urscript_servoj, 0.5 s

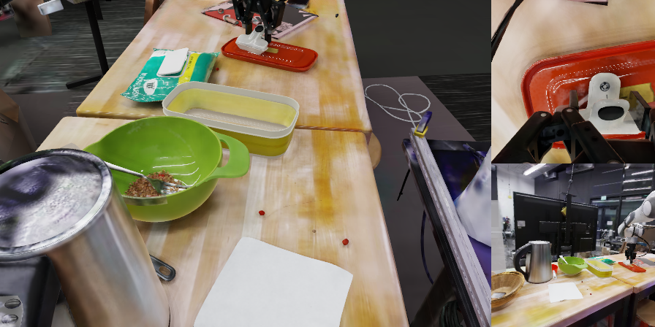R joints -9 21 -33 -103 12 119 -105, 484 -399 38, -3 0 -100, -85 53 2, 54. Camera 456 563 439, 5 -76 -65, -100 -6 0
servoj([-0.1649, 0.3622, -0.5808, -1.8053, 0.2100, 2.0769, -1.8327])
rq_move(99)

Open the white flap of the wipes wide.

servoj([-0.1663, 0.3387, -0.5827, -1.8103, 0.2179, 2.0731, -1.8580])
rq_move(98)
